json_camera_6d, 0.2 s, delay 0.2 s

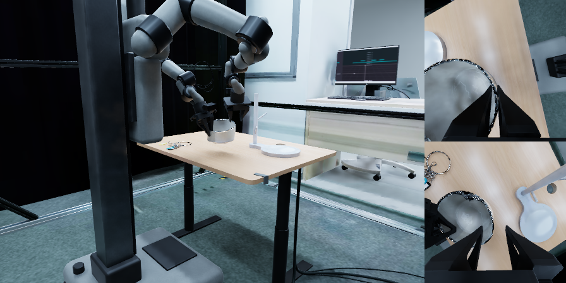R 99 -96 1218, -2 80 60, 98 -11 18, 44. L -9 -34 1198, 35 93 -7, -87 29 -41, 10. Camera 316, 0 -98 -21
{"right": {"position": [0.099, -0.096, 1.218], "rotation": [-0.212, -0.591, 0.778, 0.977, -0.110, 0.183], "gripper": 0.044}, "left": {"position": [-0.009, -0.034, 1.198], "rotation": [0.359, -0.206, -0.911, -0.866, 0.291, -0.407], "gripper": 0.010}}

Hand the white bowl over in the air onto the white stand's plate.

{"right": {"position": [0.097, -0.080, 1.230], "rotation": [-0.217, -0.593, 0.775, 0.976, -0.112, 0.187], "gripper": 0.045}, "left": {"position": [-0.009, -0.034, 1.198], "rotation": [0.360, -0.206, -0.910, -0.865, 0.291, -0.408], "gripper": 0.000}}
